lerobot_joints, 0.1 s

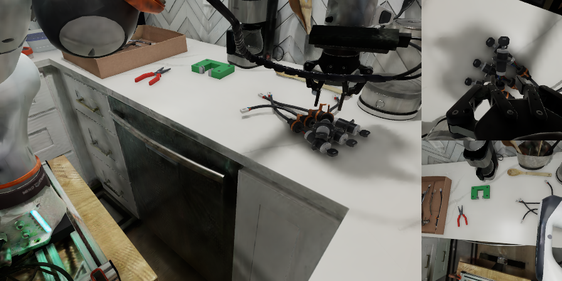R joints 113 -48 -121 -73 -44 98 -32, 612 -370 95, -8 -6 -99, -37 93 -3, 42. Camera 37 -607 392, 54 61 -58, 75 -67 -2
{"j1.pos": 112.6, "j2.pos": -47.7, "j3.pos": -120.7, "j4.pos": -73.3, "j5.pos": -44.1, "j6.pos": 97.9, "j7.pos": -32.2, "grip.pos": 51}

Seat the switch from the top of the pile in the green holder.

{"j1.pos": 114.4, "j2.pos": -46.3, "j3.pos": -123.4, "j4.pos": -76.7, "j5.pos": -48.3, "j6.pos": 99.8, "j7.pos": -28.1, "grip.pos": 50}
